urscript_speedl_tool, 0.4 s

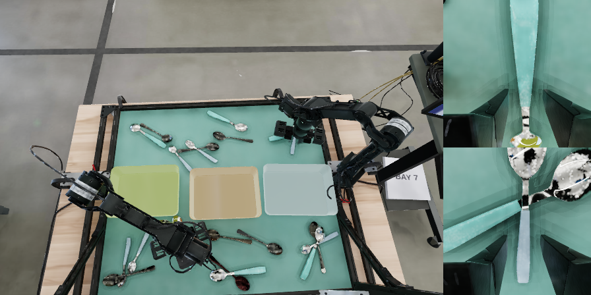R 295 968 446, 1 100 -1, 97 -2 -23, 32. L -141 970 62, -3 100 2, -93 -2 -37, 33. Camera 988, 0 92 40, 100 0 0

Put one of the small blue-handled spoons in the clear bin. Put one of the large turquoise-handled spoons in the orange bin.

speedl(in_tool([0.000, -0.002, 0.014, 0.00, 0.00, 0.00]), a=5) # right
rq_move(153) # right
speedl(in_tool([0.000, 0.000, 0.015, 0.00, 0.00, 0.00]), a=5) # left
rq_move(152) # left
